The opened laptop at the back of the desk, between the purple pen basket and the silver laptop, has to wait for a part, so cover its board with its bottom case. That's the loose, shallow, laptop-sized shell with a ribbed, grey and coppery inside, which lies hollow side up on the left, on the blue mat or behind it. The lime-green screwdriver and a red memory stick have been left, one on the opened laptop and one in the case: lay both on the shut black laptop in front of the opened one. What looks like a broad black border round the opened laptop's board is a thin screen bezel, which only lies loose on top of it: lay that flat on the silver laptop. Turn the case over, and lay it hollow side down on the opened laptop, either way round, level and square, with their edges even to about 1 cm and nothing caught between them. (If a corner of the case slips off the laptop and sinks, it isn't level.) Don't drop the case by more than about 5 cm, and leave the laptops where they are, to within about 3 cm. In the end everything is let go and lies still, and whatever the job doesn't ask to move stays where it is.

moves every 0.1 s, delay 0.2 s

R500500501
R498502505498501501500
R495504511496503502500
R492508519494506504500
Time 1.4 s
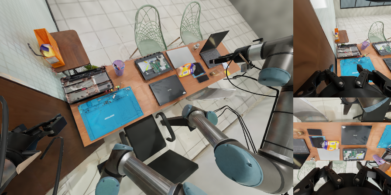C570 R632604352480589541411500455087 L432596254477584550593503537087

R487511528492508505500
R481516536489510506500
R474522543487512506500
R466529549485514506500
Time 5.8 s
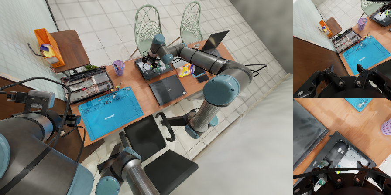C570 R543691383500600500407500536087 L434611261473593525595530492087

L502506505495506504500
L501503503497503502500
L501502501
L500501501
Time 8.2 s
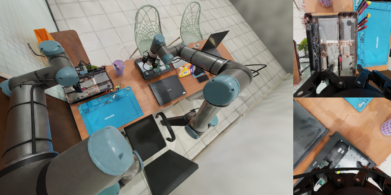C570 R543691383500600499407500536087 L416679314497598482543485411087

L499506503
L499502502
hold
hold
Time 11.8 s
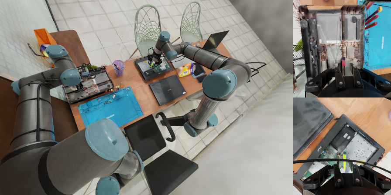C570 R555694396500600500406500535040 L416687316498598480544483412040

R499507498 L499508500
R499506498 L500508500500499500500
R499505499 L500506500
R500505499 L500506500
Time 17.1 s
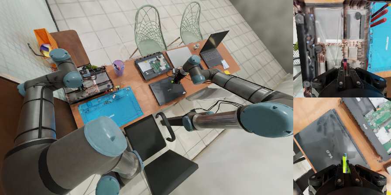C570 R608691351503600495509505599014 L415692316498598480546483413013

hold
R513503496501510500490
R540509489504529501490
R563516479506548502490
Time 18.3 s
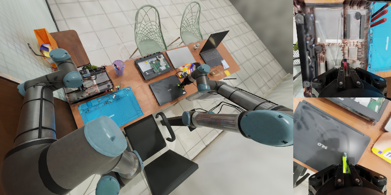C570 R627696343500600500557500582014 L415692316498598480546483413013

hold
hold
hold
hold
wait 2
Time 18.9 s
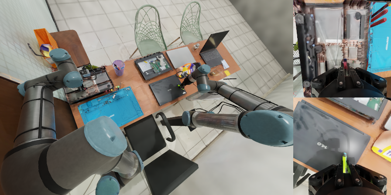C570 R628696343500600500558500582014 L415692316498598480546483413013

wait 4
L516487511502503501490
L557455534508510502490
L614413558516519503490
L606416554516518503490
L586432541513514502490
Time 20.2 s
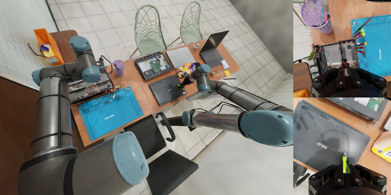C570 R628696343500600500557500582014 L445671330494600495530497405013

L589435512512514500490
L562454507508509500490
L540469503505506500490
L523481502503503500490
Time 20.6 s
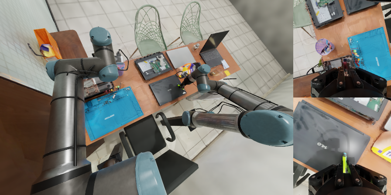C570 R628696343500600500557500582014 L469654335494600507518507402013

L512489501
L506493501
L503495500
L502496500
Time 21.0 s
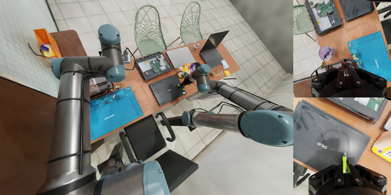C570 R628696343500600500557500582014 L476649335495599510514510402013

L501497500
hold
hold
hold
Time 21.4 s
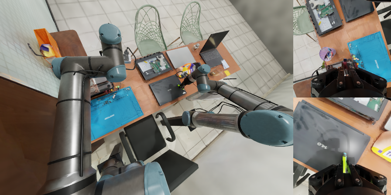C570 R628696343500600500557500582014 L477648336495599510514511402013

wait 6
L510506502500502500490
L541520507499507499490
L586541511497515499490
L638564510496523498490
L623557507496521499490
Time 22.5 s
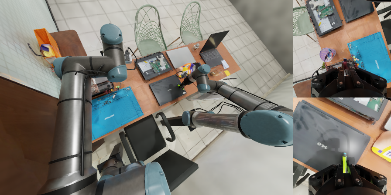C570 R628696343500600500557500582014 L480649336495599510512511401013

L594544503497516499490
L619555493496519499490
L591543492497515499490
L633563478495521499490
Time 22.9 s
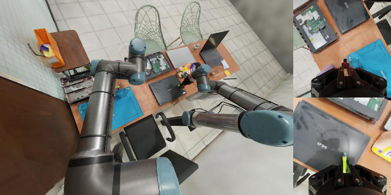C570 R628696343500600500557500582014 L507661338497600508496508400013

L606550480496517499490
L636565464495522500490
L604551469497517500490
L621560455496520500490
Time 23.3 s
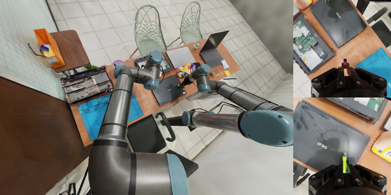C570 R628696343500600500557500582014 L534674335499600505481505402013

L590546463497515500490
L594549456497516500490
L578541460497514500490
L557531469498510500490
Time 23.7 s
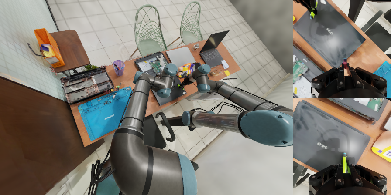C570 R628696343500600500557500582014 L561686326500600502467502406013

L537521478498507500490
L521512487499504500490
L510507493
L505504496
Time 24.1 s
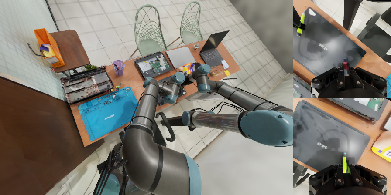C570 R628696343500600500557500582014 L576694319500600501458501409013

L503503498
L501502498
hold
hold
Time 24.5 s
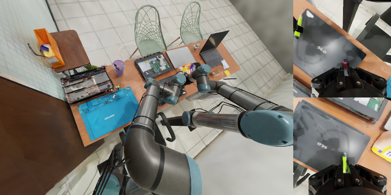C570 R628696343500600500557500582014 L577695317500600500457500410013

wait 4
R500501500 L500500501
R500502500 L500501501
R500503500 L500502501
R500504500 L500503501
R500505499 L500504500
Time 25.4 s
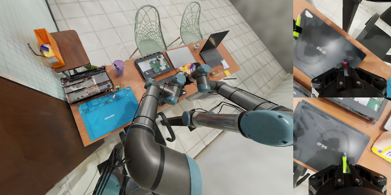C570 R628696343500600500557500582014 L577696317500600500457500410013

R500506499 L500505500
R500506499 L500505500
R500506499 L500505500
R500505499 L500506500
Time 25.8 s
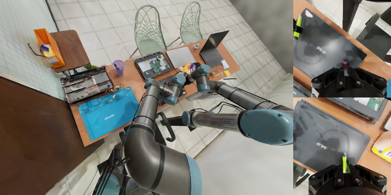C570 R628697344500600500557500582014 L578696317500600500457500410013

R500505499 L500506500
R500505499 L500506499
R500504499 L500505499
R500503499 L500503499
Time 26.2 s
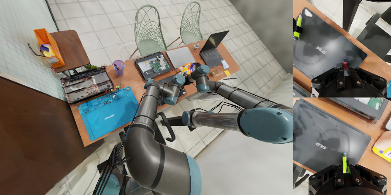C570 R628698344500600500557500582014 L577697317500600500457500410013

R500502498 L500502500
R500502498 L500502500
R500502498
hold
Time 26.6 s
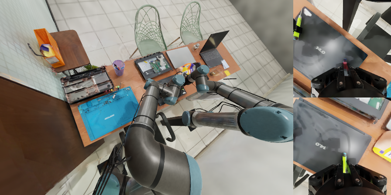C570 R628698344500600500557500582014 L577698317500600500457500410013

hold
hold
hold
R500499501501500500531 L501498500500500500525
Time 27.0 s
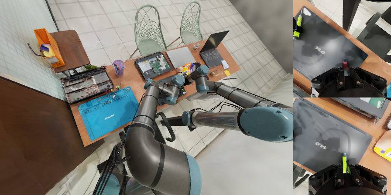C570 R628699343500600500557500582014 L577698317500600500457500410013

R500498501501500500531 L500498500500500500525
R500492501501500500531 L500492500500500500525
R500486501500500500531 L500486500500500500525
R500480500500500500523 L500480500500500500522
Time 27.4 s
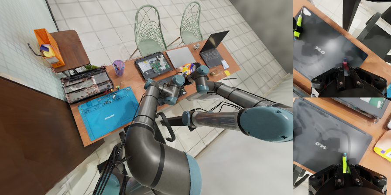C570 R628699343500600500557500582018 L577698317500600500457500410014

R500476501500500500508 L501475501500500500507
R500474501 L501472501
R500475501 L501473501
R500481501 L501479500
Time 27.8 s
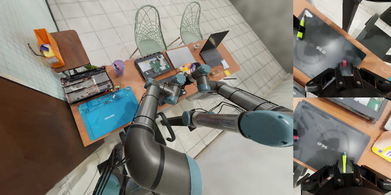C570 R628695343500600500557500582045 L577695317500600500457499410038

R500487501 L500485500
R500492501 L500490500
R500495501 L500493500
R500497501 L500495500
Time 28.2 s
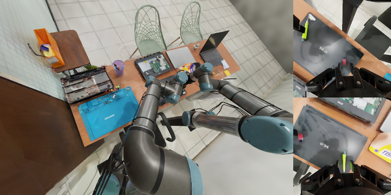C570 R628691343500600500557500582045 L577691317500600499457499410038

L501496501
L501497501
L501498501
L500499500
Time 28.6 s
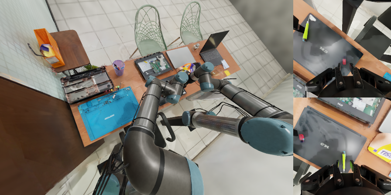C570 R628689343500600500557500582045 L577690317500600499457499410038

hold
hold
hold
hold
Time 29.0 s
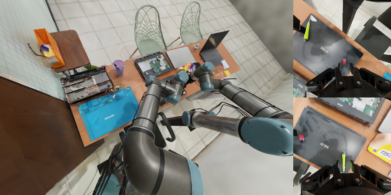C570 R628689343500600501557499582045 L578689317500600500457500410038

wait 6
R499499504
R495495513500497500500
R489489527500492500500
R481483546500486500500
R472478563500480500500
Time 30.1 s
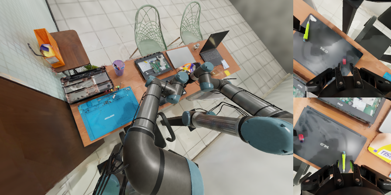C570 R627689344500600500557500582045 L577689317500600500457500410038

R461475579500474500500
R449474593500469500500
R436477602500465500500
R423481608501463500500
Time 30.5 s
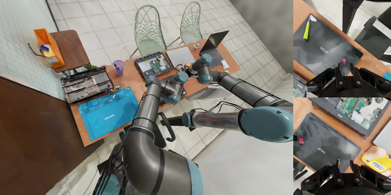C570 R621685357500600500544500590045 L577689317500600500457500410038

R437488583501471500500
R428494583501469500500
R419500580500468500500
R406506582500465500500
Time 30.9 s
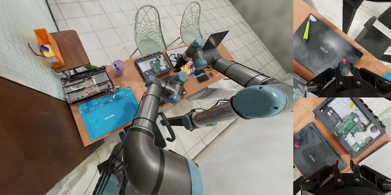C570 R606680381500600500517500599045 L577689317500600500457500410038

R423506564500472500500
R416512560500471500500
R413517554500471500500
R407521551500470500500
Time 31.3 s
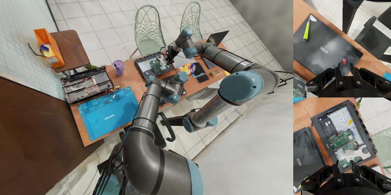C570 R587680400500600500491500600045 L577689317500600500457500410038

R406524545500470500500
R413525536500473500500
R426523527500477500500
R445518518500483500500
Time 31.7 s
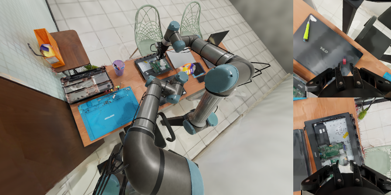C570 R566685412500600500468500595045 L577689317500600500457500410038

R464513511500489500500
R479508506500494500500
R489504503500497500500
R494502502
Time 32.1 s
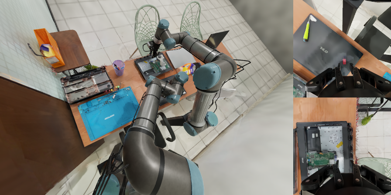C570 R552689417500600500453500588045 L577689317500600500457500410038

R497501501
R498500501
hold
hold
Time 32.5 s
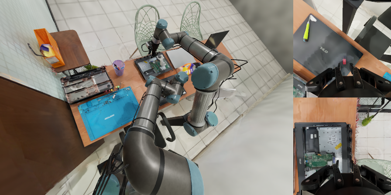C570 R550690418500600500452500588045 L577689317500600500457500410038

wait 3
L486493506501497501500
L448477518503491503500
L393453531505483506500
L399455528504484506500
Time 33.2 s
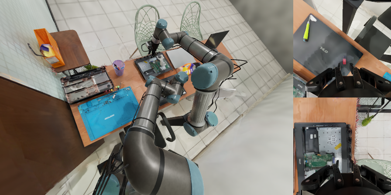C570 R549690418500600500451500587045 L577689318500600500457500410038

L352436529506476509500
L383450520504481507500
L341434512505474510500
L376448506504480508500
